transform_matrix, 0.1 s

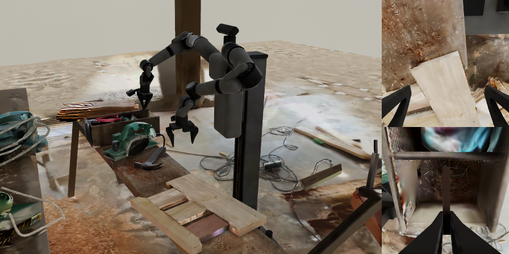R 317 -454 174, 7 1 -100, 14 -99 0, 8. L 291 181 185, -4 0 -100, -100 1 4, 89. Camera 821 1766 871, -32 -88 -34, -94 34 0
right matrix: 0.988 0.137 0.072 0.317 0.137 -0.991 0.009 -0.454 0.073 0.001 -0.997 0.174; gripper: 0.008
left matrix: -0.009 -0.999 -0.036 0.291 -1.000 0.009 -0.005 0.181 0.005 0.036 -0.999 0.185; gripper: 0.089

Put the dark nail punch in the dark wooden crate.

right matrix: 0.988 0.138 0.070 0.315 0.138 -0.990 0.004 -0.456 0.070 0.005 -0.998 0.120; gripper: 0.000
